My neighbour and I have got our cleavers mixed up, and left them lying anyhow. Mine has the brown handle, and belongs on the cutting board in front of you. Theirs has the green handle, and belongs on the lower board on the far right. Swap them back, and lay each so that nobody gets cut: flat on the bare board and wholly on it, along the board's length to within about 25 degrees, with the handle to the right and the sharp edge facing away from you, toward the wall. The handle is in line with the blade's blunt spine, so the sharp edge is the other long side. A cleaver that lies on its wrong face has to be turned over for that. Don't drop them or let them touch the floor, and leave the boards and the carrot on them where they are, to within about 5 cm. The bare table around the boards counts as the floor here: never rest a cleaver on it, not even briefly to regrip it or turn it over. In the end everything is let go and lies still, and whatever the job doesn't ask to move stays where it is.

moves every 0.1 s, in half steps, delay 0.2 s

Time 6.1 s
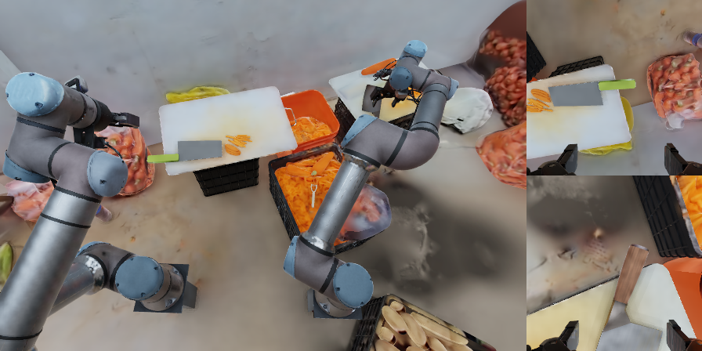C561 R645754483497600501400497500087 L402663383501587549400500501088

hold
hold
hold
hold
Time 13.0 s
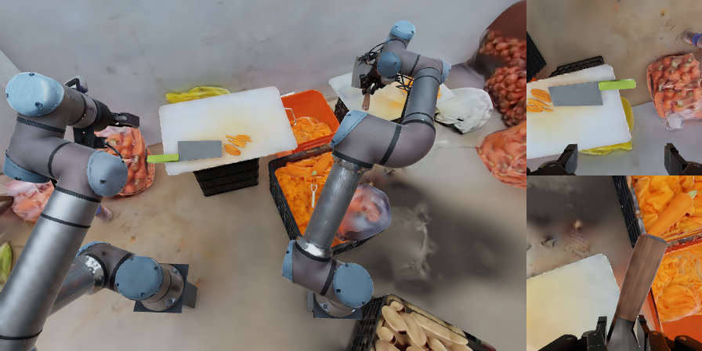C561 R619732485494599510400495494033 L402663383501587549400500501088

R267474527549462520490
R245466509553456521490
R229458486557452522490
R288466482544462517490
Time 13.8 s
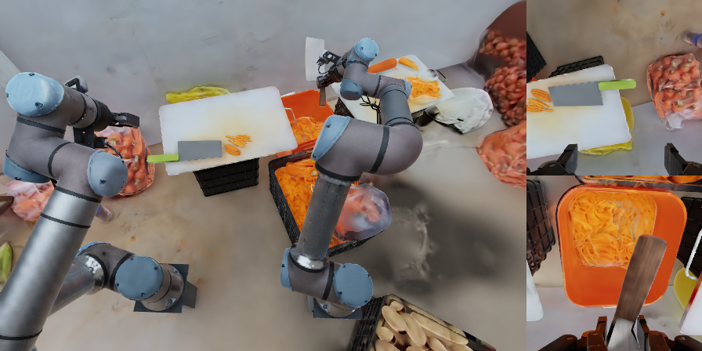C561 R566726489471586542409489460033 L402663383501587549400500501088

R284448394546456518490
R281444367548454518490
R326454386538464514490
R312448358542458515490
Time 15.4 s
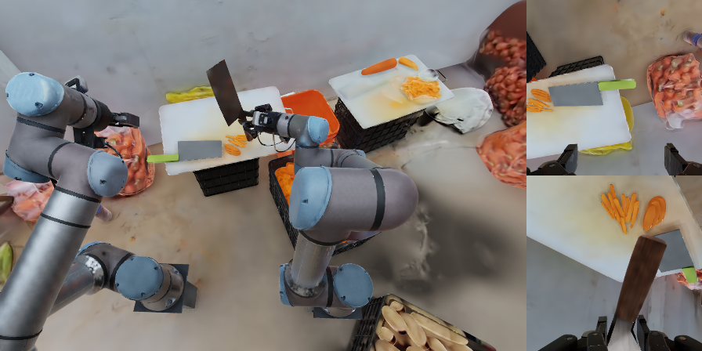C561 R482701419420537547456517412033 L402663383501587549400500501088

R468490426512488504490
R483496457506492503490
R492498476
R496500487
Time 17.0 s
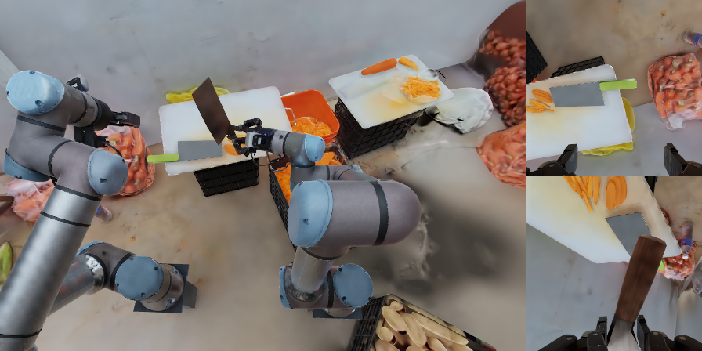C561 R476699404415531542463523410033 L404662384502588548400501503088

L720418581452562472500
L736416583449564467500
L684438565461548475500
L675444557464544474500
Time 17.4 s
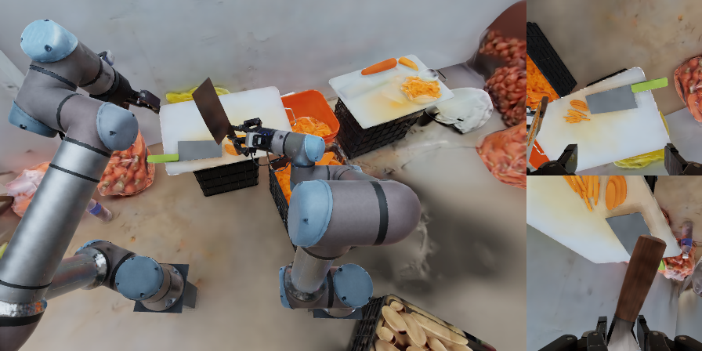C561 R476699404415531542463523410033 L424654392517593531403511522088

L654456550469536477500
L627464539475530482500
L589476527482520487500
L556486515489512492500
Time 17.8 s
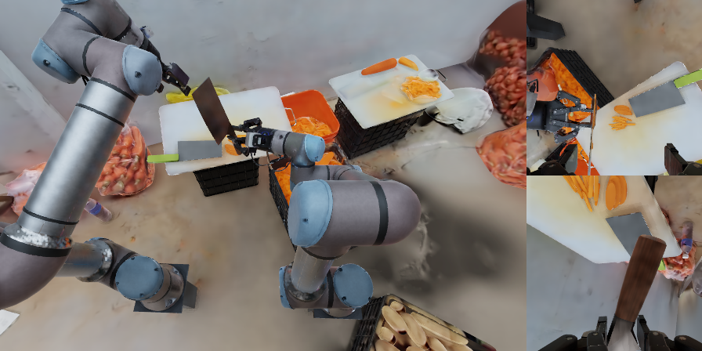C561 R476699405415531542463523410033 L448646400533594509412527539088

L529492509495506495500
L515496505
L508498501
L504498501
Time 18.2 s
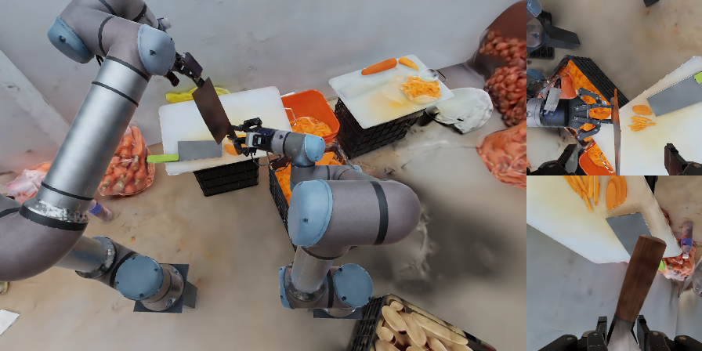C561 R476699405415531542463523410033 L455644402537593503415532542088

hold
hold
hold
hold
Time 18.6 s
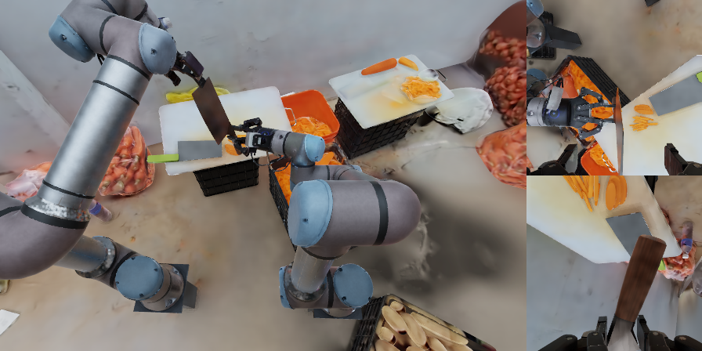C561 R476699405415531542463523410033 L455644402537593503415533542088

L502510502500500500460
L506520503498502500460
L509528506498502500460
L511534506
L511532506498502500460
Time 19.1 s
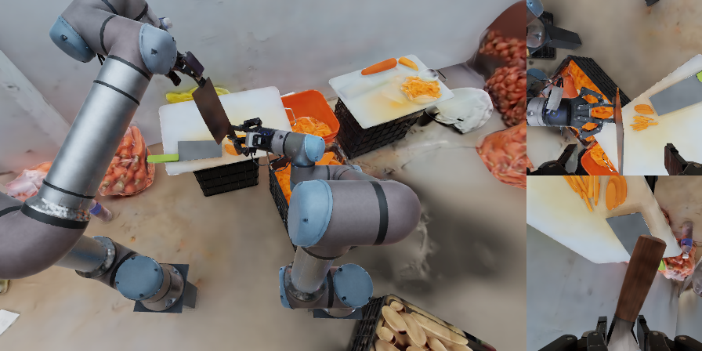C561 R476699405415531542463522410033 L456645403537593502415533542077

L510530504498500500473
L510528504500500500487
L508526503500500500489
L508526503
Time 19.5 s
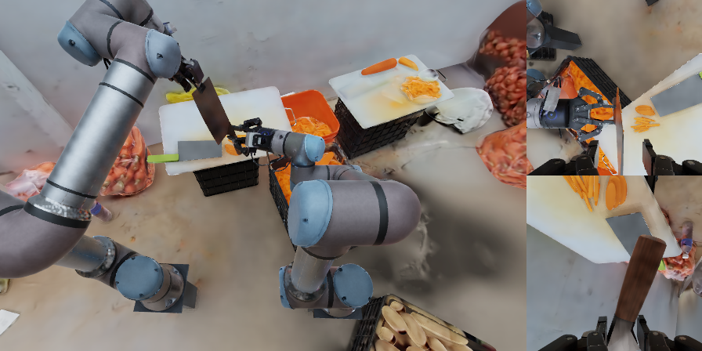C561 R476699405415531542463522410033 L457649403537593502416533542041

L506522503
L506520503
L506518503
L506516503
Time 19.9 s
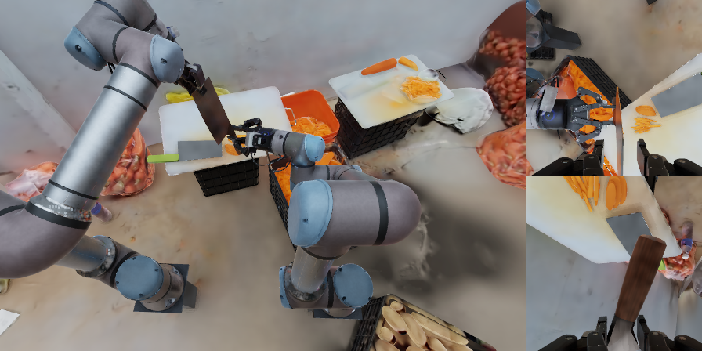C561 R476699405415531542463522410033 L458652404537593502416533543037

L504516503
L502512502
L502512500
L502510500
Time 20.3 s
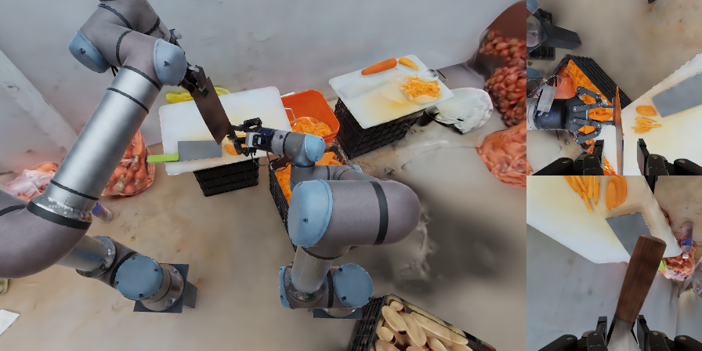C561 R476699405415531542463522410033 L459653404537593502416533543037

L502510500
L502510500
L502510500
L502508500
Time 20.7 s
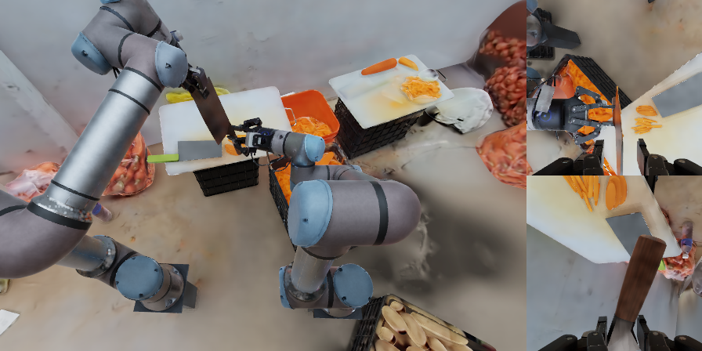C561 R476699405415531542463522410033 L459655404537593502416533543037

L502508498
L502508498
L502508498
L502510500
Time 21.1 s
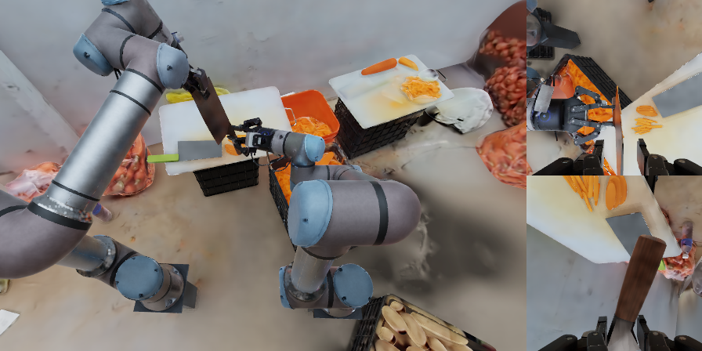C561 R476699405415531542463522410033 L459655404537593502416533543037

L502510500
L502510500
L500508500
L500506500498500500464
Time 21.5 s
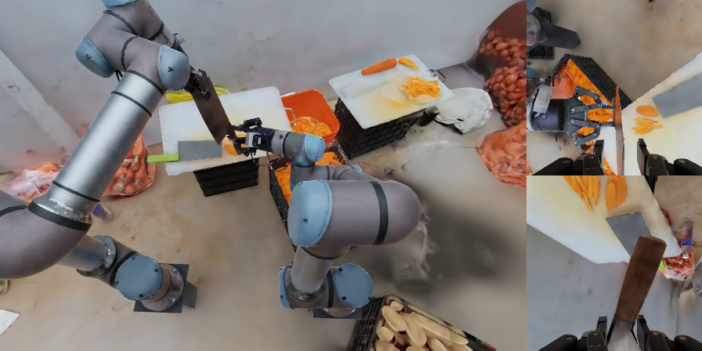C561 R476699405415531542463522410033 L460656404537593502416533543037

L500504500498500500464
L500502500498500500464
hold
L498500500500500500475
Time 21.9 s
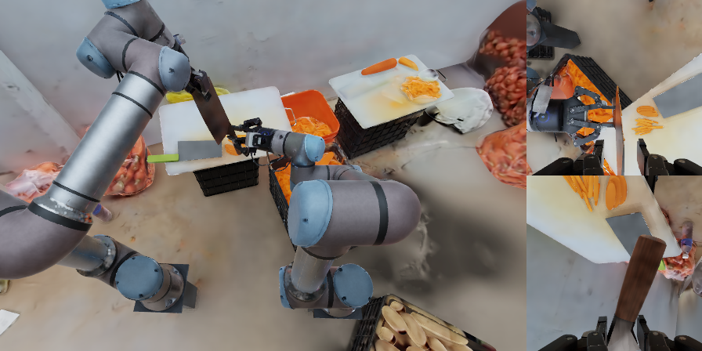C561 R476699405415531542463522410033 L460657404537593501416533543031

L498500500500500500488
hold
hold
hold
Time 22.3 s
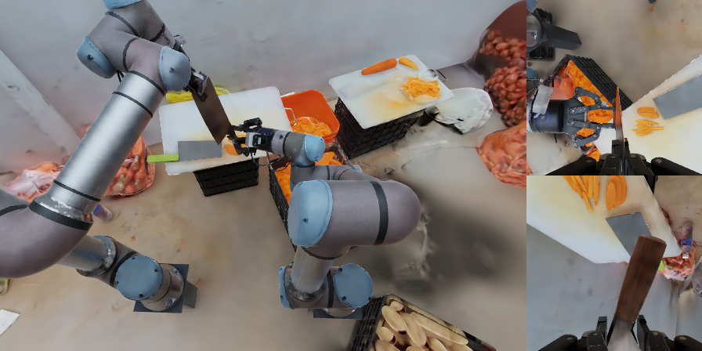C561 R476699405415531542463523410033 L460657404537593501416534542003

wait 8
R500500502500500500540
R500500502500500500540
R500500502500500500540
R500500500500500500540
R500500500500500500540
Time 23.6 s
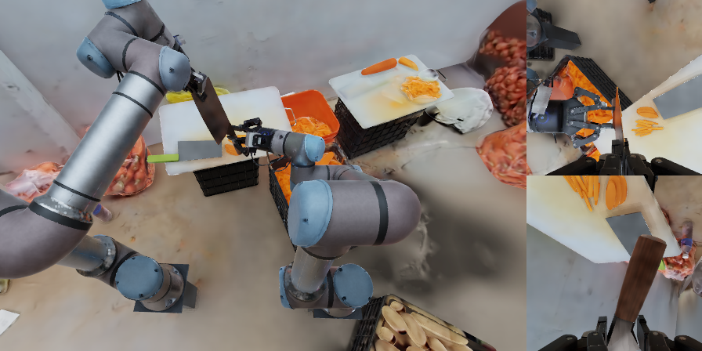C561 R476699405415531542463523410042 L460657404537593501416533542003

R500500500500500500531
R500500500500500500517
R500500500500500500514
R500500500500500500505
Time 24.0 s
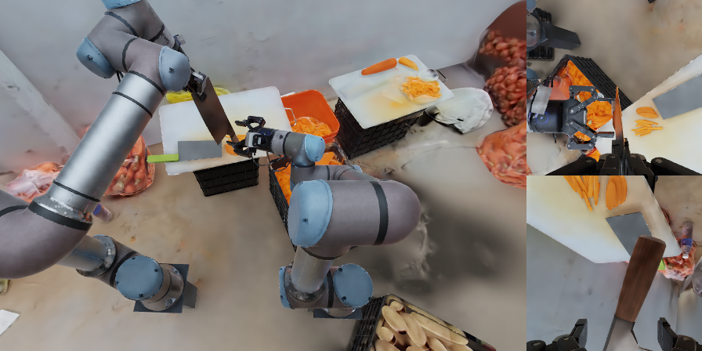C561 R476699405415531542463523410082 L460657404537593501416533542003

hold
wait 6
L500500500510522502498
L500500500518544501498
L500500500534584502498
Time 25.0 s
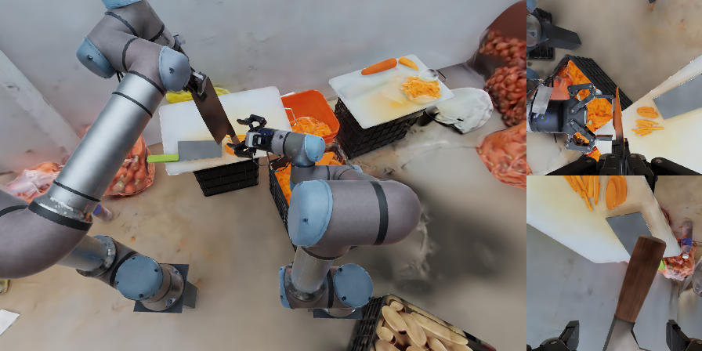C561 R476699405415531542463523410087 L460657404538593501416534543003

L500500500546616502498
L500498500559644501498
L500498500564662502498
R500500500498502500500 L500498500569672501498
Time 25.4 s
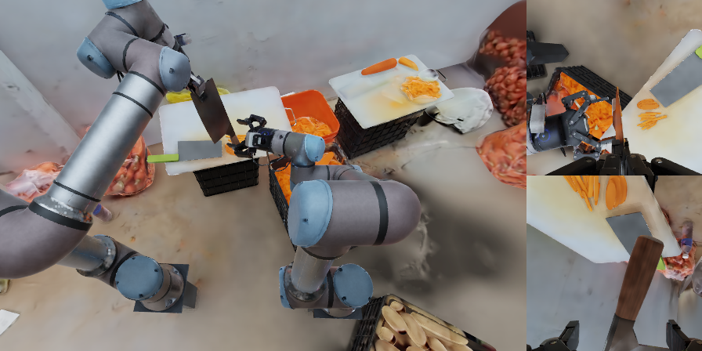C561 R476699405415531542463523410087 L460657404537593501438524574003

R500500500498502502500 L498498500573678502498
R500500500495504503500 L498498500575684502498
R500500500493504505500 L498500500577690502498
R500500500493506507500 L498500500579696503498
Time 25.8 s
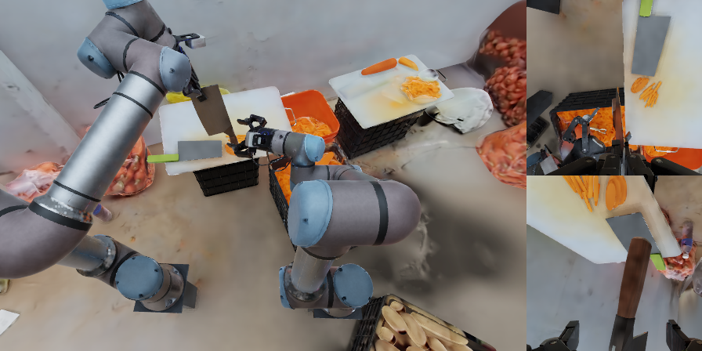C561 R476699405415531543463522410087 L460657404537593501498500600003

R500502500491506507500 L498500500581700503498
R500502500490506509500 L498498500583706503498
R500502500490506509500 L500498500585710502498
R500502500491506507500 L500498500583708501498
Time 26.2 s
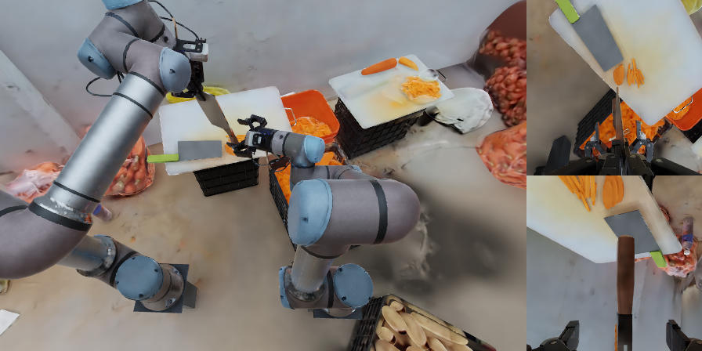C561 R476699405415530544460518410087 L460657404537593501559476577003

R500504500491504507500 L500498500583706501498
R500504500493504505500 L500498500575686502498
R500504498493504505500 L500498500567666501498
R500502498495502503500 L498498500553628500498
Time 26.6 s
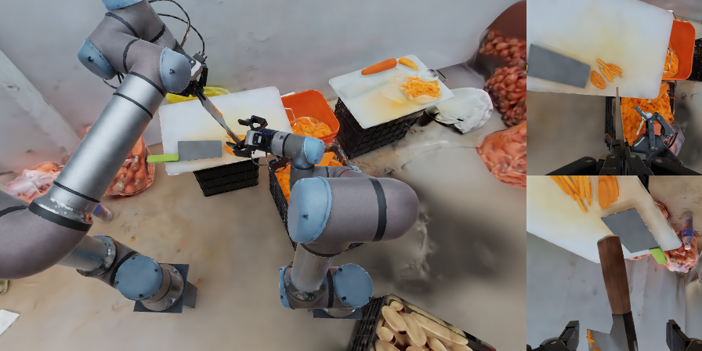C561 R476699405415529545457513410087 L460657404537593501592464516003

L498498500536590500498
L498498500522554500498
L498498500512528500498
L498498500506514501498
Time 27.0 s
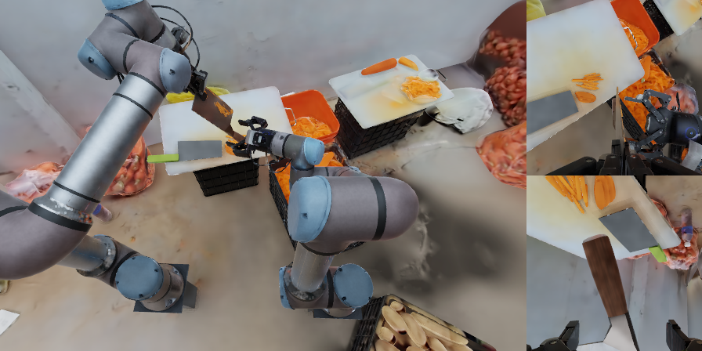C561 R476699405415529545456511411087 L460657404537593501588465467003

L498498500504506501498
hold
hold
hold
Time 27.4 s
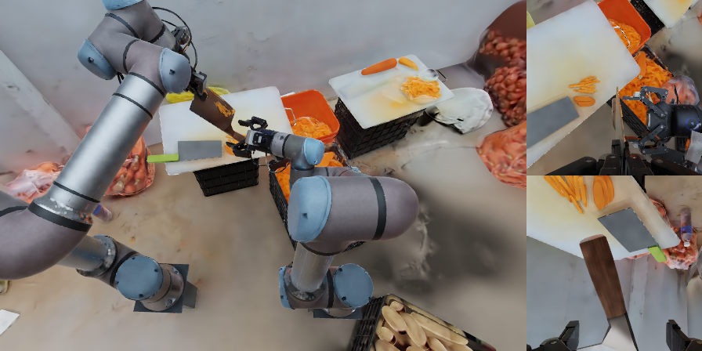C561 R476699405415528545456511411087 L460657404537593501584467458003

hold
hold
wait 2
R498500502500500500476
R497500504500500500476
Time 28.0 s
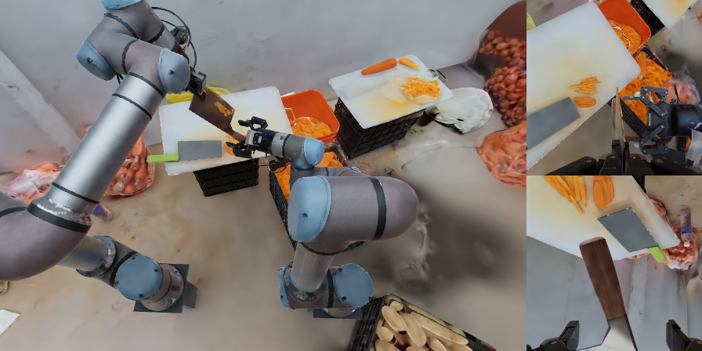C561 R476699405415529545457511411087 L460657404537593502584467457003

R495500505500500502476
R495498507
R493498505502500502491
R495498503502500502460
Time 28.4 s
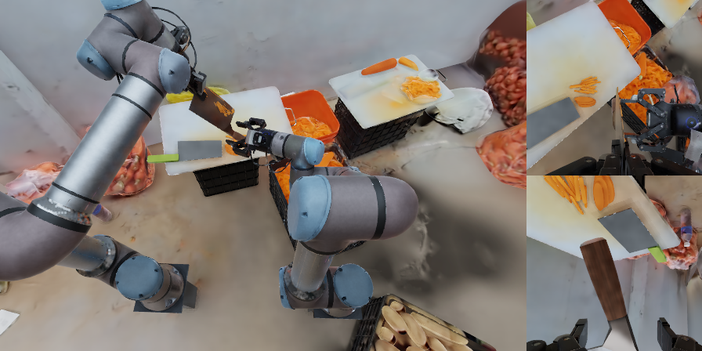C561 R476699405415528545456511411063 L460657404537593502584467458003

R496498501502500500460
R498498502500500500460
hold
R498498500500500500460
